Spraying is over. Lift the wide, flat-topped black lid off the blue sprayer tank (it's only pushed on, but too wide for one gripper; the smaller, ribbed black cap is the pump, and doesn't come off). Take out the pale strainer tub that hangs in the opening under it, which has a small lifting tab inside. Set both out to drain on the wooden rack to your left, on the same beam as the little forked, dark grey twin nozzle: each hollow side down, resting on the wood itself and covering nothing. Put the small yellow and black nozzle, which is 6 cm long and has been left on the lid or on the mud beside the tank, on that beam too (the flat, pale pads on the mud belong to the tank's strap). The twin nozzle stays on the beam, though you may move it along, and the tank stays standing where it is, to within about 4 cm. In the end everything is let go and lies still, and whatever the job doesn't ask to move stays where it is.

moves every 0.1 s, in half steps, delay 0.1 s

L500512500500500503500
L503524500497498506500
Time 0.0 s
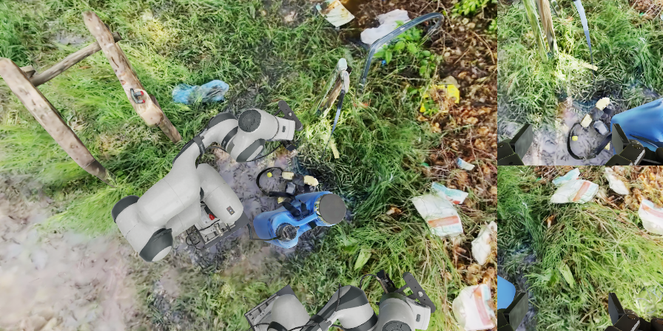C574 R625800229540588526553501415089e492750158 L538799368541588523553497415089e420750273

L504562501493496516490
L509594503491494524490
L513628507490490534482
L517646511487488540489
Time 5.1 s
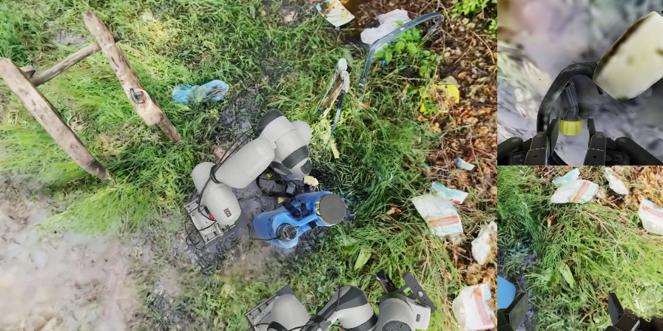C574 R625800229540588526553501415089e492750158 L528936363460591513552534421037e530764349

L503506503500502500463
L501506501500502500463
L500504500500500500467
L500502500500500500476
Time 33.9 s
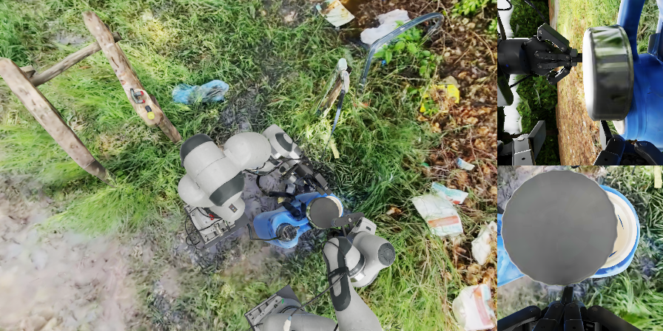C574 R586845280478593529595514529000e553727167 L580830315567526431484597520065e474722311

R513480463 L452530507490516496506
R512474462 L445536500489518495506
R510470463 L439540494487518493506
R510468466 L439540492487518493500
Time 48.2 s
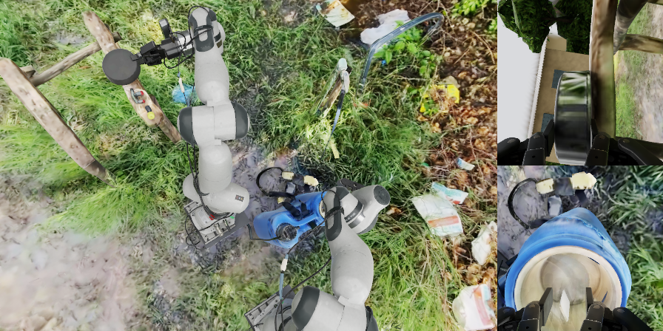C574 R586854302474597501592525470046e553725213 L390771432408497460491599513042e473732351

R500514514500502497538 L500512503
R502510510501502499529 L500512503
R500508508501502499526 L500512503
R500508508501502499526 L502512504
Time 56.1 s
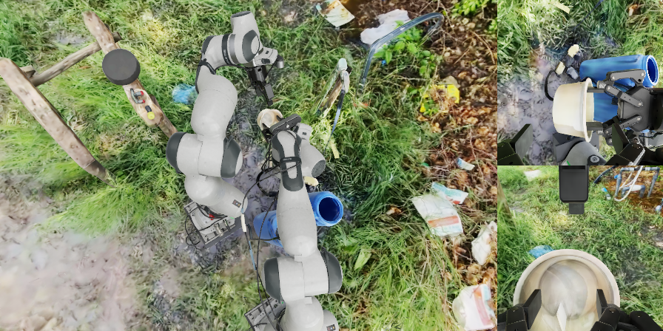C574 R522818392458553574587500550065e536738240 L517801403526585454543447427089e468723322

R499500499499500501524 L499510475
R499500499499500501524 L499506477
R500500497500500500524 L497504483
R499500499500498500524 L497500492
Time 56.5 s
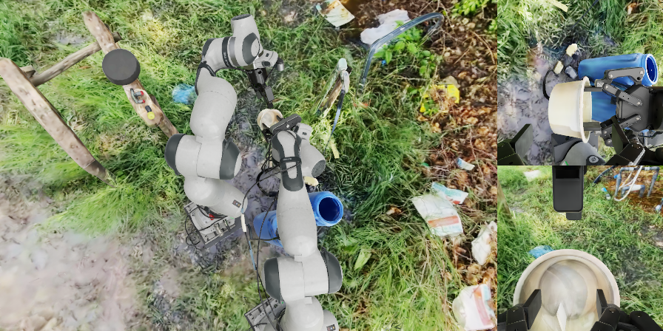C574 R522818392458553574587500549065e536738240 L518802401527585454542447427089e468723320

R499500499500498500524 L497500497
R499500499500498500524
R501500499500500500524 L497502503
R501500499500500500524 L499502504
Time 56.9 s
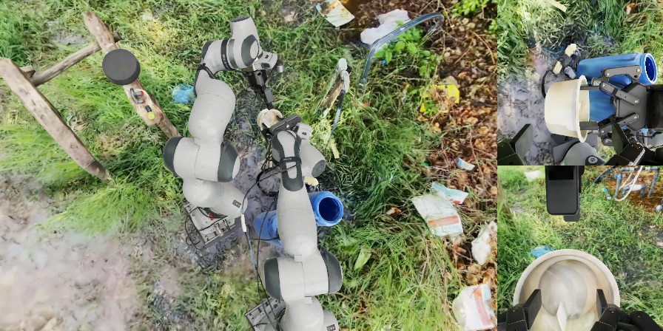C574 R522818392458553574587501550065e536738240 L518802399527585454542447427089e467722319

R501500499500500500524 L499502504
R501500499500500500524 L499502504
R501500499500500500524 L499502504
R501500499500500500524 L497502503
R501500499500500500524 L497502503
R500500497500500500524 L497502503
R500500497500500500524 L497502503
R500500497500500500524 L499500504
R500500497500500500524 L499500504
R499500499500500500524
R500500497500500500524 L500498503
R500500497500500500524 L500498503
R499500499500500500524 L500496503
R500500497500500500524 L499504504494498497500
R499500499500500500524 L497512503489498497500
R499500499500500500524 L494526503477494492500
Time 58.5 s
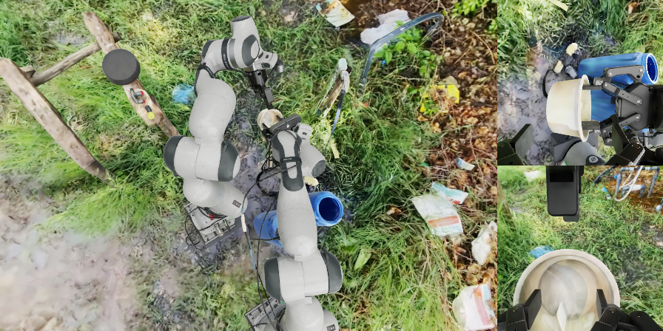C574 R522818392458553574587501550065e536738240 L517803400526585454543447427089e468723321

R500500497500500500524 L493534502469492487500
R500500497500500500524 L497538497466490484500
R500500497500500500524 L498536496466492481500
R499500499500500500524 L505530489473494482492
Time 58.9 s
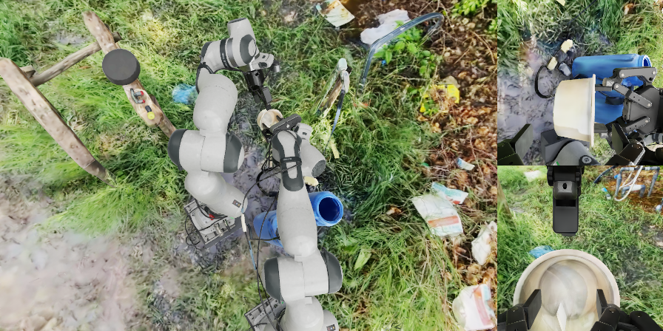C574 R522818392458553574587501550065e536738240 L516809401530579446545439435089e470723326

R499500499500500500524 L511520483480498484492
R499500499500500500524 L514510480488500486489
R499500499500500500524 L515504476493500487495
R499498499500500500524 L512498476495500487500
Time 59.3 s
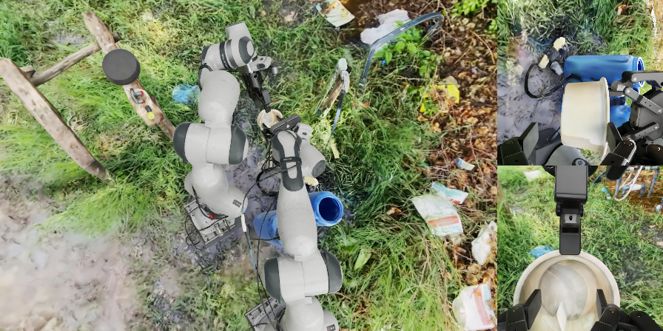C574 R522818391458553574587501549065e536738240 L517814400532574441545433441077e473725331

R499494501500500500524 L511500477495500487500
R499494501500500500524 L512498478495500487500
R500496500500500500524 L512496481497500489500
R501496501500500500524 L511496483497500489500
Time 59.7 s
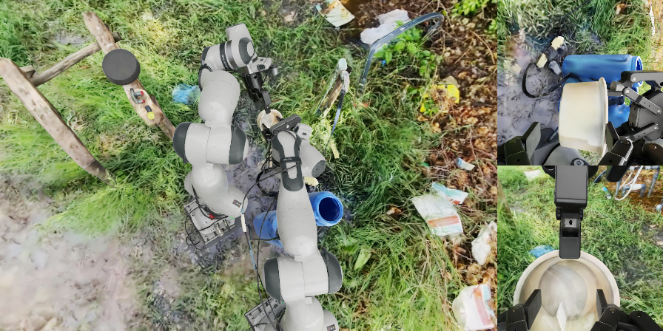C574 R522818391458553573587501550065e536738240 L517815399533573440545432442075e473725331

R501498501500500500524 L511496483497500489500
R501498501500500500524 L511496483497500489500
R501500501500500500524 L508496486498500490500
R501500501500500500524 L503494489498500493460
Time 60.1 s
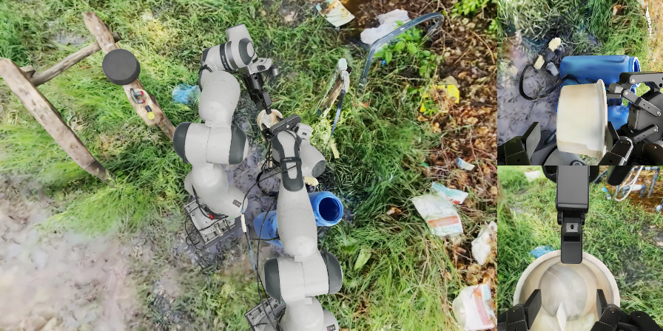C574 R522818391458553574587501550065e536738240 L518815398534572439543430442075e473725331

R501502501500500500524 L500492492500500494460
R500502500500500500524 L497492494500498497460
R501500501500500500524 L494496497501498499460
R501500501500500500524 L494500497500500500460
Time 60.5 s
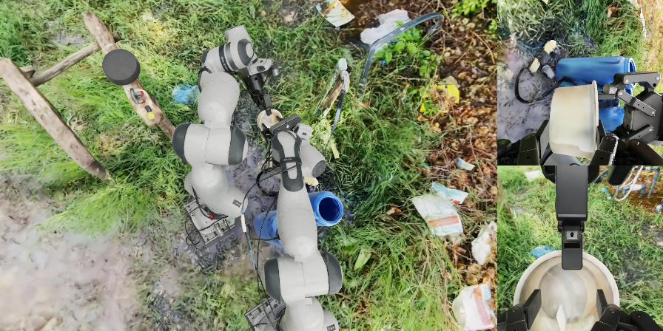C574 R522818391457553573587501550066e536738240 L519814397536570439541429443055e472724331

R504502501500500500524 L496500499500500500460
R506502503500500500524 L499500499500500500460
R506502503500500500524
R506502503500500500524
R506502503500500500524
R506502503500500500524
R506502503500500500524
R506502503500502500524
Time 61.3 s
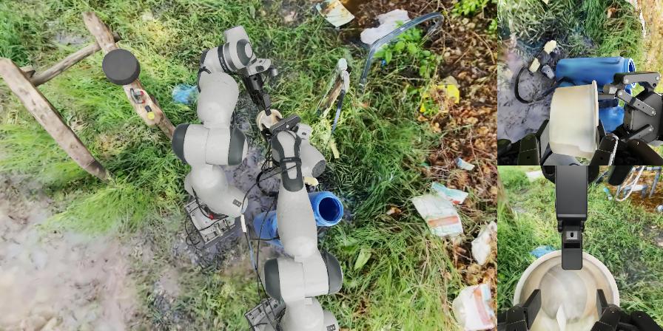C574 R522818391457553573586501550066e536738240 L518814397537570439541429443054e472724330

R506502503500502500524
R506502503500502500524
R506502503500502500524
R506502503500502500524
R504502501500502500524
R504502501500502500524
R506502503500502500524
R506502503500502500524
R504502501500502500475
R504502501500502500475
R506502503500502500475
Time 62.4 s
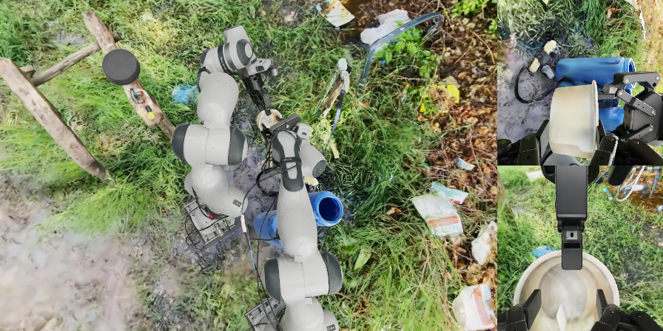C574 R522818391457553573586501550066e536738240 L518814397537570439541429443054e472724330

R506502503
R504502501
R496502502500500500486
R487502502 L499500504
